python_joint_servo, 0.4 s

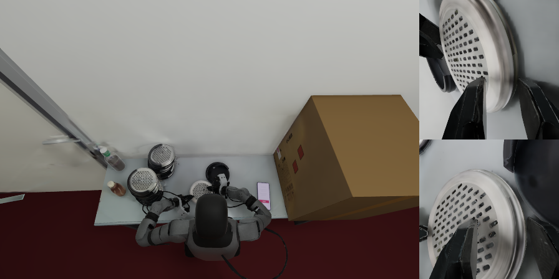R joints -32 -35 40 -5 89 37 -15, 260 7 27, 35 69 -63, 36 -72 -59, 42. L joints 7 63 -9 -11 56 -43 -9, 194 124 23, 37 -68 -63, -30 55 -78, 27. Camera -81 24 1197, 50 0 -87, 1 -100 1
right.servo_j([-0.557, -0.611, 0.704, -0.089, 1.550, 0.646, -0.269])
right.gripper.move(0.042)
left.servo_j([0.127, 1.096, -0.158, -0.199, 0.975, -0.750, -0.165])
left.gripper.move(0.027)

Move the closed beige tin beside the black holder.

right.servo_j([-0.557, -0.600, 0.717, -0.090, 1.549, 0.648, -0.265])
left.servo_j([0.128, 1.082, -0.163, -0.201, 0.985, -0.747, -0.158])
left.gripper.move(0.012)
